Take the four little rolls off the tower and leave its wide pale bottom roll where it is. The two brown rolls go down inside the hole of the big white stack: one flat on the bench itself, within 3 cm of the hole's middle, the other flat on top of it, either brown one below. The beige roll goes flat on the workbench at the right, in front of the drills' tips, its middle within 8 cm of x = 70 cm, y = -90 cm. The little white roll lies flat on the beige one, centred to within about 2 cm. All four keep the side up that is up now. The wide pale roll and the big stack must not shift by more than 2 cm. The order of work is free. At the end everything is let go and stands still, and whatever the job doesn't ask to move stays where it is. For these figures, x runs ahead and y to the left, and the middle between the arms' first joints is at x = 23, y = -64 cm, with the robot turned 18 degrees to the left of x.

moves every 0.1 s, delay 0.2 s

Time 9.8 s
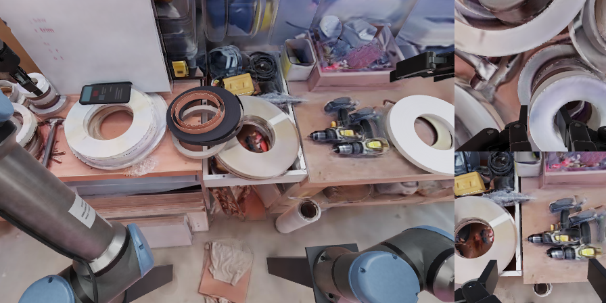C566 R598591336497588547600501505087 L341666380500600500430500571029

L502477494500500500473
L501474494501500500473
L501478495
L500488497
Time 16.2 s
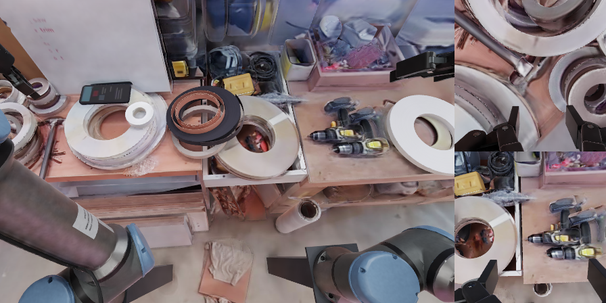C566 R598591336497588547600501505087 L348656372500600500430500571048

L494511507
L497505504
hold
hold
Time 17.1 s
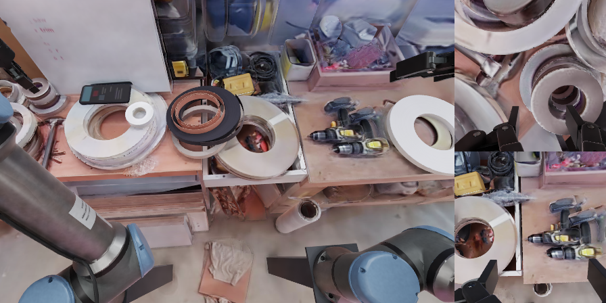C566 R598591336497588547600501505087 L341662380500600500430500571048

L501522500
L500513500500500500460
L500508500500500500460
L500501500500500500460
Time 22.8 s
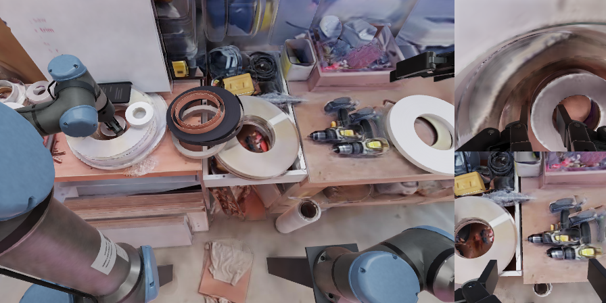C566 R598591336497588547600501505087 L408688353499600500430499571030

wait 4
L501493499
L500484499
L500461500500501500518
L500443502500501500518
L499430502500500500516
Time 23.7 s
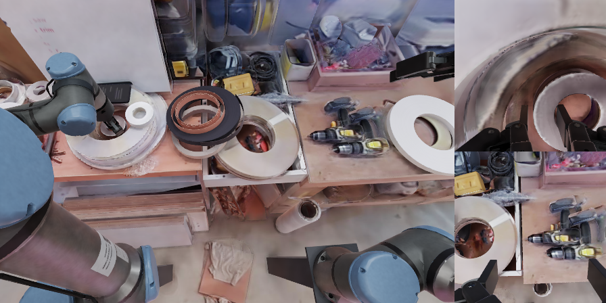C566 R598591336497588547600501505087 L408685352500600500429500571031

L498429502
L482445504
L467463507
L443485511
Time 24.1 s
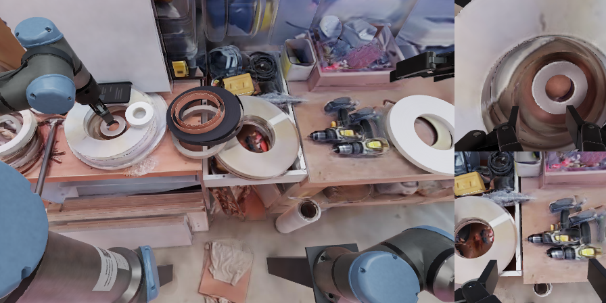C566 R598591336497588547600501505087 L408662353500600499429501571048

L432493514
L421500515
L421499514
L421500518
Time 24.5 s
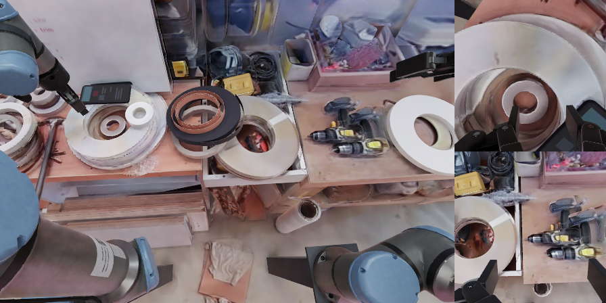C566 R598591336497588547600501505087 L388655356500600499429500571048

L422501522
L430503536
L436504546
L454512548
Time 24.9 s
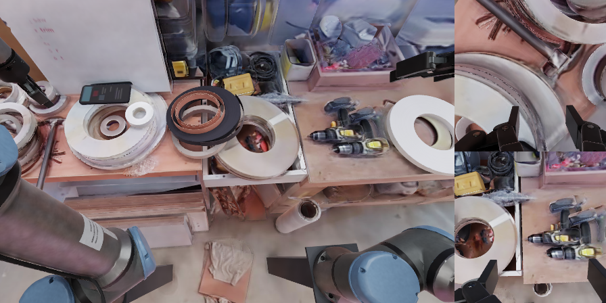C566 R598591336497588547600501505087 L359656363500600500429500571048

L465520541
L483525524
L491523513
L499514502
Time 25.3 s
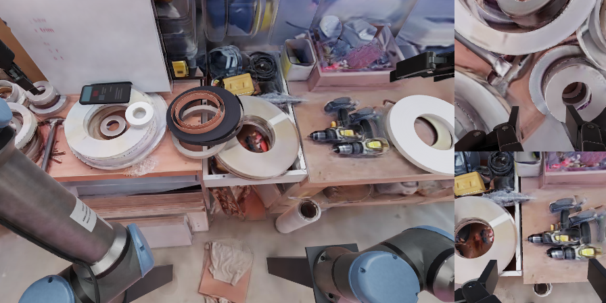C566 R598591336497588547600501505087 L343661378500600499429501571048

L500507501
hold
hold
hold
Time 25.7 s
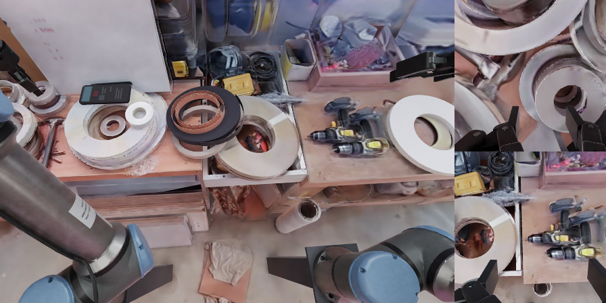C566 R598591336497588547600501505087 L342665380500600500429500571048

L499506502
L498513503
L498523503
L498529502
L499527501
L500522500
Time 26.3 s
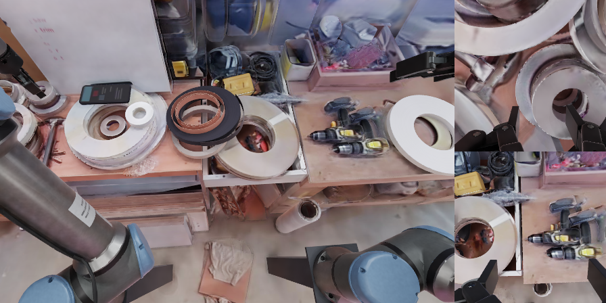C566 R598591336497588547600501505087 L341670381500600500429500571048

L500513500500501500460
L500508500500501500460
L500501500500500500460
L500497500500500500469
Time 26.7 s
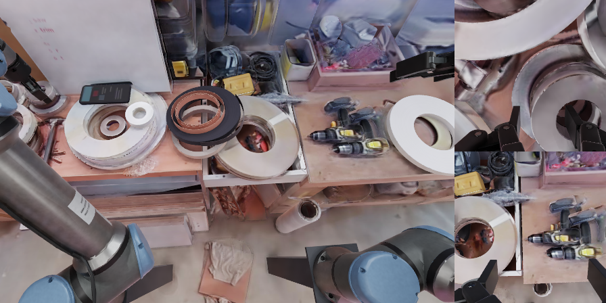C566 R598591336497588547600501505087 L341678381500600500430500571039

L501484498500500500473
L501472496500500500473
L500456495501500500473
L500449494
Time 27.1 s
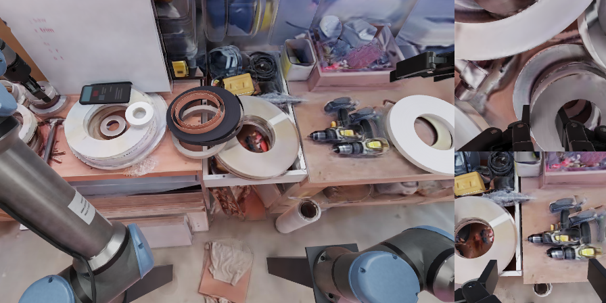C566 R598591336497588547600501505087 L341676381500600499430501571027

L500456496
L500468497
L499485499
L499492500
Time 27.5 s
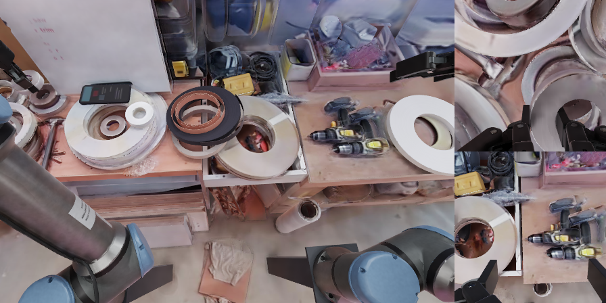C566 R598591336497588547600501505087 L341661379501600500430501571027

L499497501
L500498500
L500498500
L500498500
L500497500
L500497500
L500497500
L500499500
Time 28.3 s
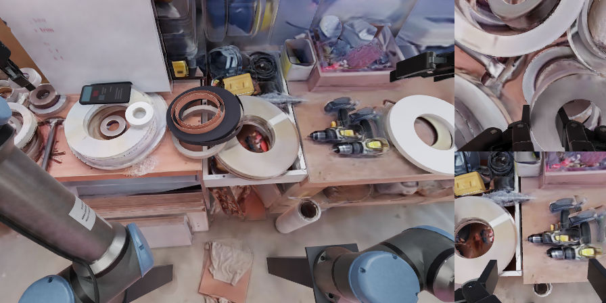C566 R598591336497588547600501505087 L341658378500600500430500571027

hold
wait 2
L504499494
L509498488
L524495472
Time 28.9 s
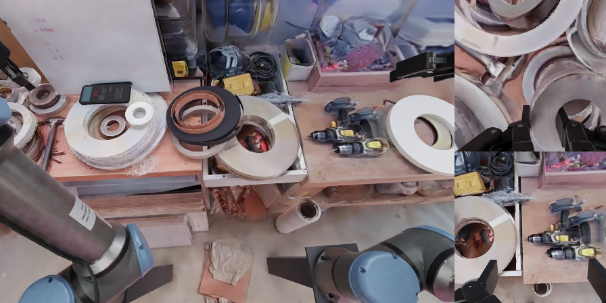C566 R598591336497588547600501505087 L342658378500600500430500571027

L535493460
L554493456
L563495461
L574498471
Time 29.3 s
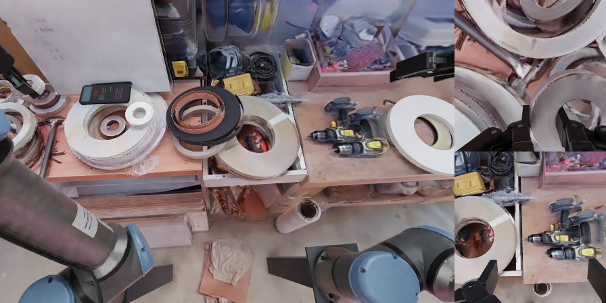C566 R598591336497588547600501505087 L351656368500600500430500571027

L575499477
L578500482
L577500481
L578499482
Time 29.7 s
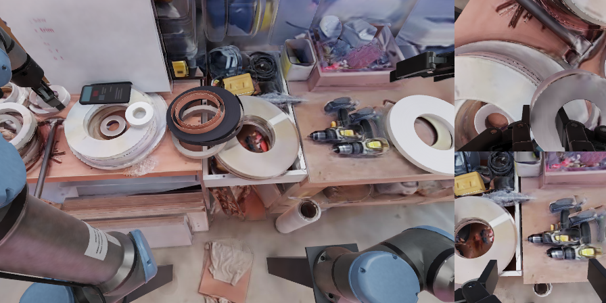C566 R598591336497588547600501505087 L377655357500600500430500571027

L578500482
L578500482
L577500481
L578500481
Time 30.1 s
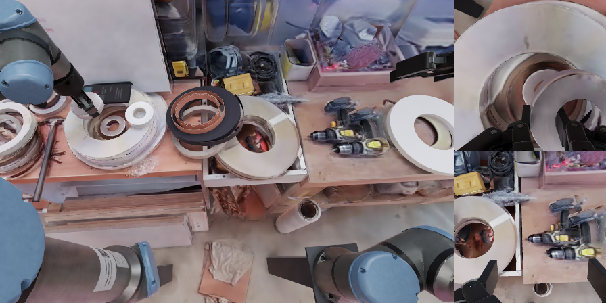C566 R598591336497588547600501505087 L405655351500600500430500571027

L578500482
L578500482
L578500481
L577501481
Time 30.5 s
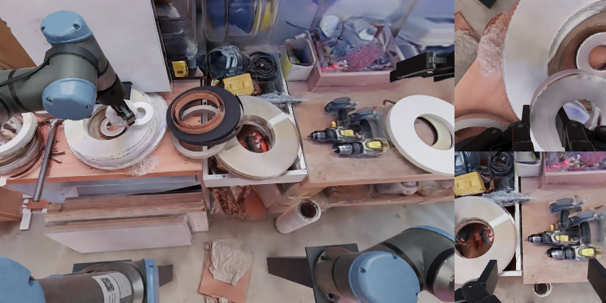C566 R598591336497588547600501505087 L434655345500600500430500571027

L578501481
L577500482
L578500482
L578500482
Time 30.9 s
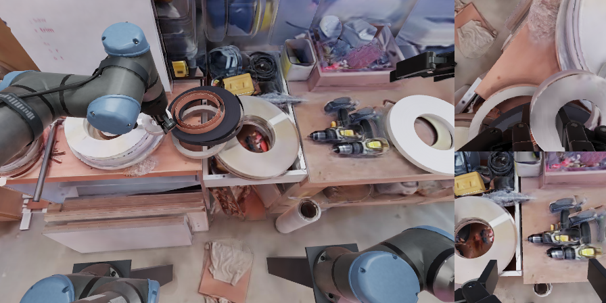C566 R598591336497588547600501505087 L462655338500600500430500571027

L578501482
L578502482
L578503483
L578507484
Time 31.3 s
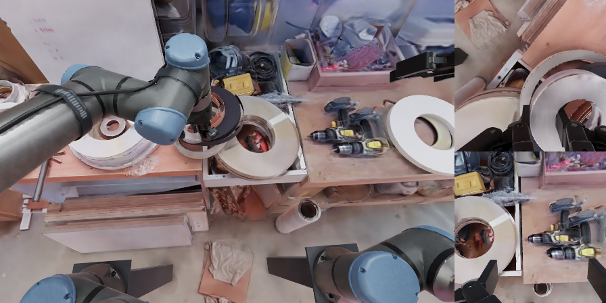C566 R598591336497588547600501505087 L490655332500600500430500571027

L578509486
L578515489
L578517491
L577522494
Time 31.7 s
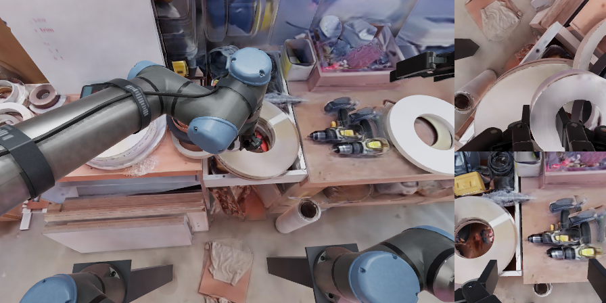C566 R598591336497588547600501505087 L519657327500600500430500571027

L576524496
L575529499
L574532499
L574534500
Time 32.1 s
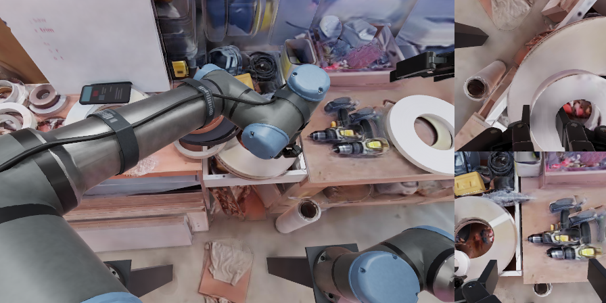C566 R598591336497588547600501505087 L546665325500600500430500571027

L574534501
L573535501
L572535501
L569539500
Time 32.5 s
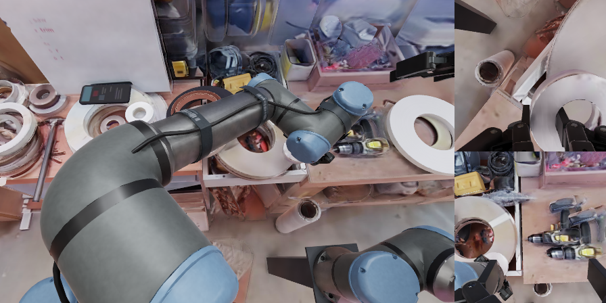C566 R598591336497588547600501505087 L573676325500600500430500571027

L565542500
L549543500
L535540500
L516532500
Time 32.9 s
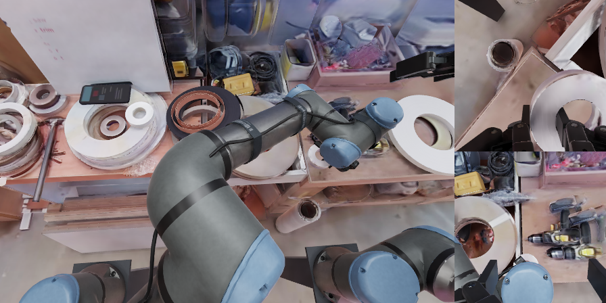C566 R598591336497588547600501505087 L598689326500600500430500571027

L508526500
L501515500
L500509499
L499504499
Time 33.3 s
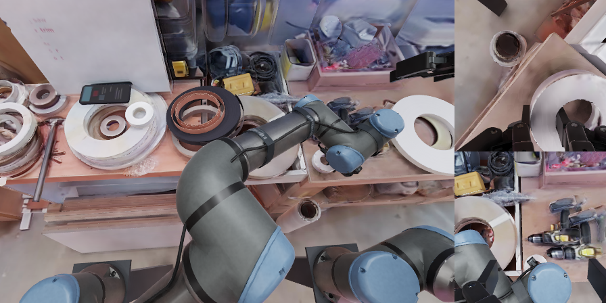C566 R598591336497588547600501505087 L605700326500600500430500571027

L499503499
L500502499
L500502499
L500502499
L500502500
L500502500
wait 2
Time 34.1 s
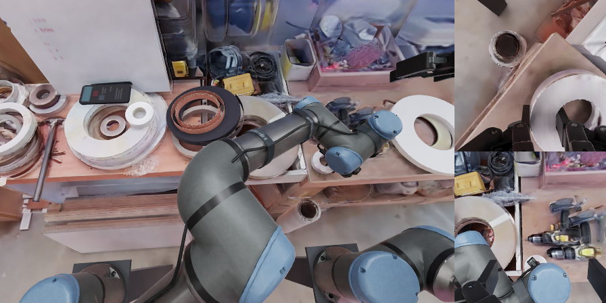C566 R598591336497588547600501505087 L604701326500600500430500571027

L500502500
L500503500
L500504500
L500504500
L500504500
L499504499
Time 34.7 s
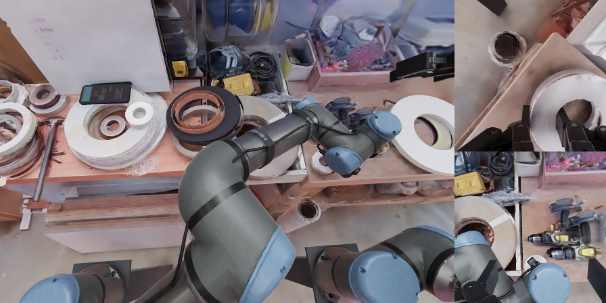C566 R598591336497588547600501505087 L605702326500600500430500571027

L499504499
L499504499
L500503500
L500504500
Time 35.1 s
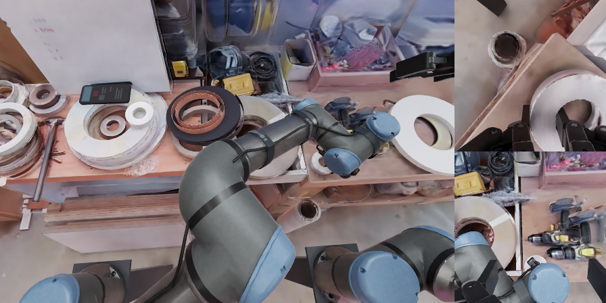C566 R598591336497588547600501505087 L604703326500600500430500571027

L500504500
L500504500
L500503500
L500503500
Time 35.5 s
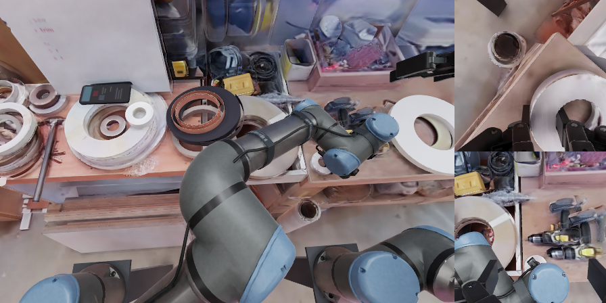C566 R598591336497588547600501505087 L604704326500600500430500571027

L500500500
hold
hold
hold
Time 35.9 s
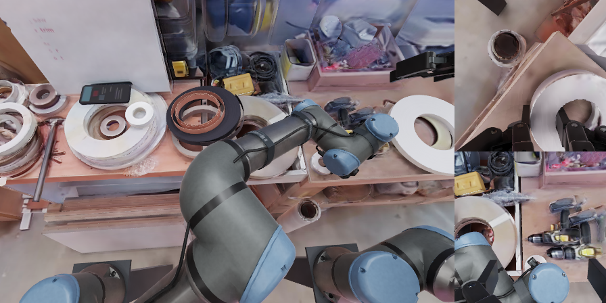C566 R598591336497588547600501505087 L604704326500600500430500571027

L500500500500500500522
L500500500500500500522
L500500500500500500522
L500500500500500500513
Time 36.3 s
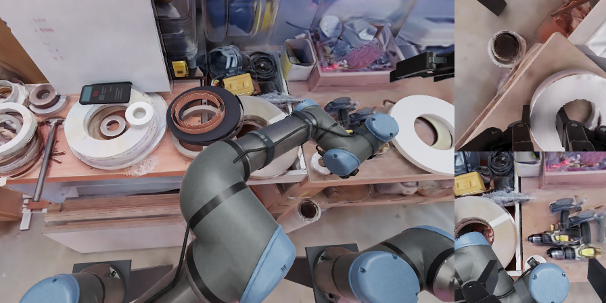C566 R598591336497588547600501505087 L604704326500600500430500571031

hold
hold
hold
L500492500
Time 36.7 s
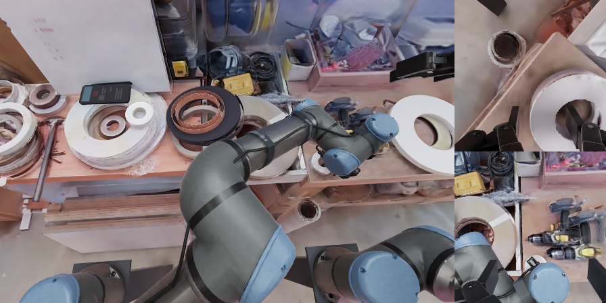C566 R598591336497588547600501505087 L604704326500600500430500571048

L500485500
L496465500
L493449501
L472445501
L453454500
L435463499
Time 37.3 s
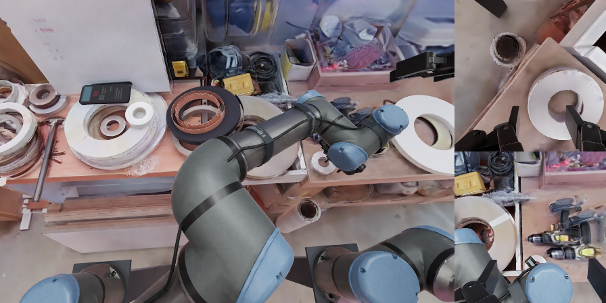C566 R598591336497588547600501505087 L602692326500600500430500571048

L432465499
L429468500
L429467500
L428468500
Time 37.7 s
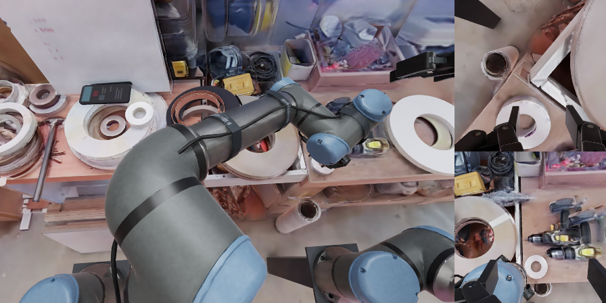C566 R598591336497588547600501505087 L580679325500600500430500571048

L428468499
L428470500
L428471501
L426475503
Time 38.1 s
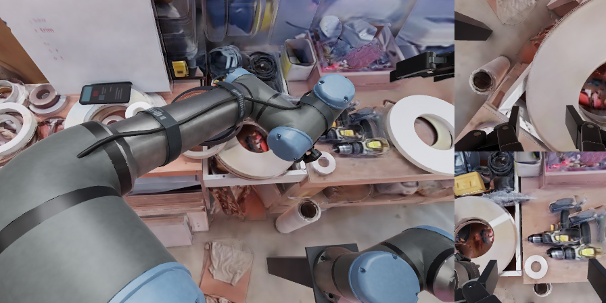C566 R598591336497588547600501505087 L554668325500600500430500571048

L425477505
L424482508
L424484509
L424489511
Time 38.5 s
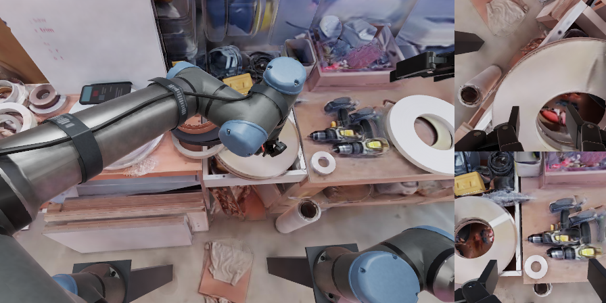C566 R598591336497588547600501505087 L527659326500600500430500571048

L424491513
L424496516
L424498517
L424499517
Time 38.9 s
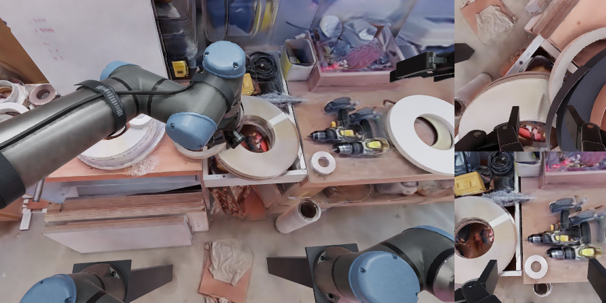C566 R598591336497588547600501505087 L500656330500600500430500571048

L425499517
L425499517
L425500518
L424499518
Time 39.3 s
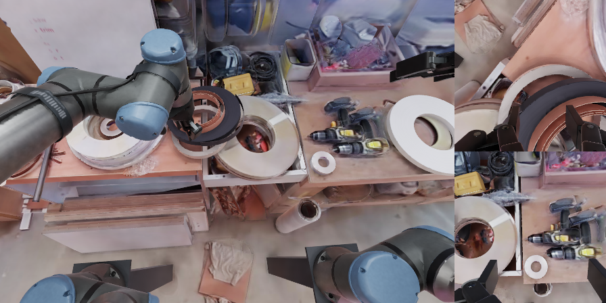C566 R598591336497588547600501505087 L472655336500600500430500571048

L424499518
L424499517
L425500517
L425500517
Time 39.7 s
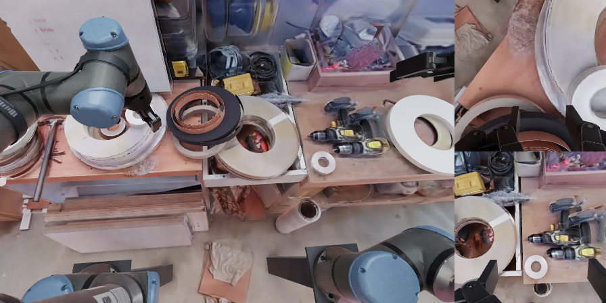C566 R598591336497588547600501505087 L444655343500600500430500571048

L425500518
L424500518
L424500518
L424500518
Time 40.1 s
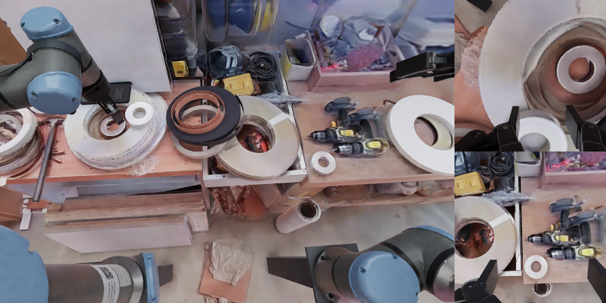C566 R598591336497588547600501505087 L417655349500600500430500571048

L425500518
L425500518
L425500517
L425500519
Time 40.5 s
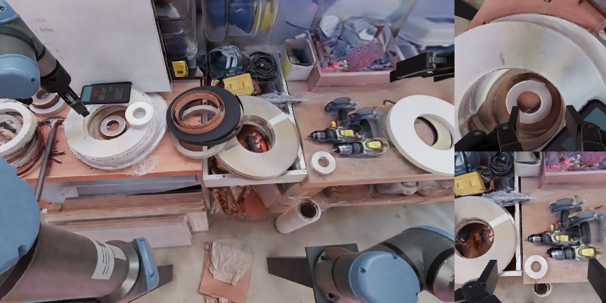C566 R598591336497588547600501505087 L389655355500600500430500571048

L425500521
L430502531
L435503539
L449509546
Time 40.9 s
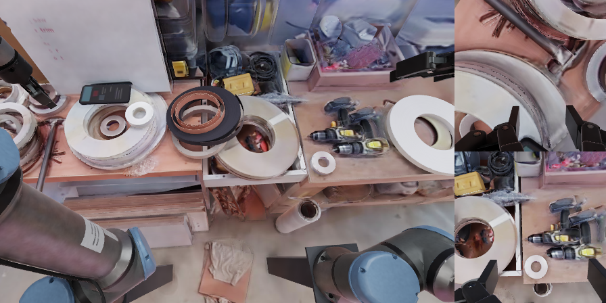C566 R598591336497588547600501505087 L362655362500600500430500571048

L459513546
L477527532
L487537519
L497536505
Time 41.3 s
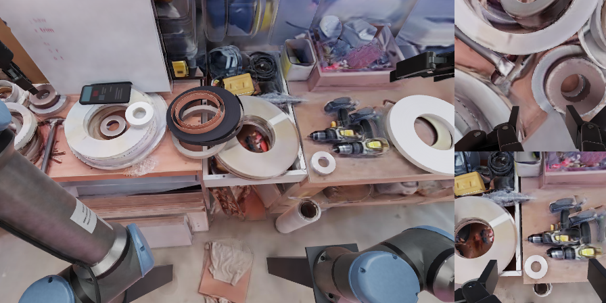C566 R598591336497588547600501505087 L343659377500600500430500571048

L499528502
L501514499
L501506500
hold
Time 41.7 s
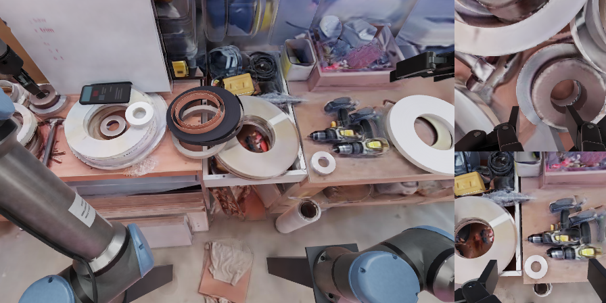C566 R598591336497588547600501505087 L341670381500600500430500571048

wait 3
L500507500
L499513500
L498524500
L498529500
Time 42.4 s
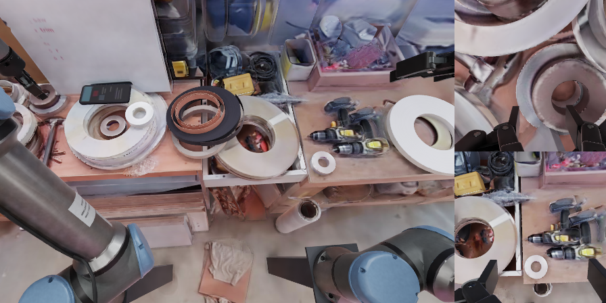C566 R598591336497588547600501505087 L341672381500600500430500571048

L498528500
L499522500
L499513499500500500460
L500508499500500500460
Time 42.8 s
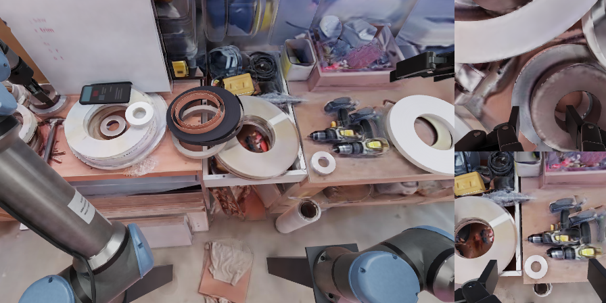C566 R598591336497588547600501505087 L341681381500600500430500571048

L500501499500500500460
L500498500500500500469
L500488498500500500473
L500478497500500500473
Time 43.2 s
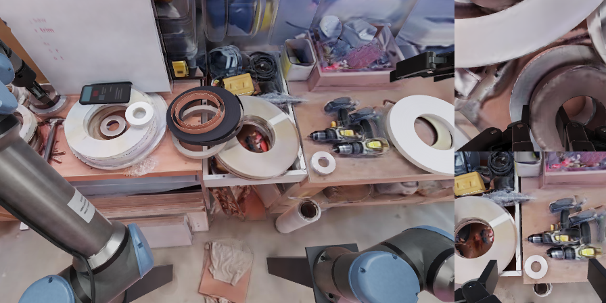C566 R598591336497588547600501505087 L341683381500600500430500571027

L500460497500500500473
L500450497
L500447496
L500452496
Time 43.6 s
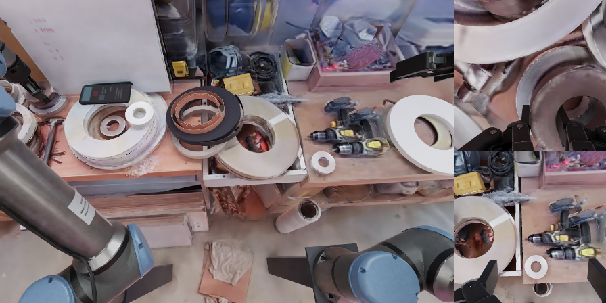C566 R598591336497588547600501505087 L341675380501600499430501571027

L499466497
L499476498
L499489499
L499493500
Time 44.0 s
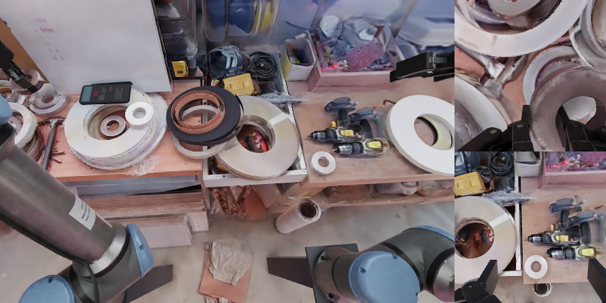C566 R598591336497588547600501505087 L342660378501600499430501571027

L498497500
L499497500
L499498500
L500498500
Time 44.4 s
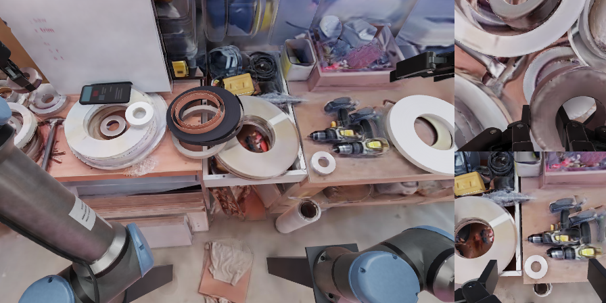C566 R598591336497588547600501505087 L341658378501600500430501571027

hold
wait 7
L504499495
L508498490
L520496476
